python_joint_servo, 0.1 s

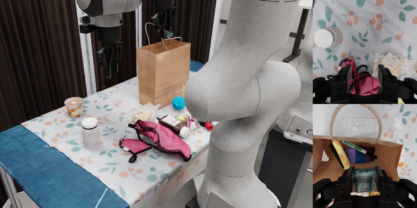R joints 18 2 4 -115 -13 115 -20, 532 -81 315, 5 -19 -98, 4 -98 20, 30. L joints -26 -5 22 -133 4 128 -75, 493 229 245, -1 2 -100, 41 -91 -2, 39. Camera -241 750 616, 61 -62 -49, -71 -71 1
right.servo_j([0.306, 0.039, 0.077, -2.000, -0.221, 2.006, -0.349])
right.gripper.move(0.030)
left.servo_j([-0.446, -0.085, 0.391, -2.325, 0.070, 2.234, -1.310])
left.gripper.move(0.039)

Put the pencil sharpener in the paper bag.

right.servo_j([0.323, 0.070, 0.091, -1.975, -0.240, 2.003, -0.272])
right.gripper.move(0.000)
left.servo_j([-0.394, -0.068, 0.445, -2.377, 0.057, 2.307, -1.182])
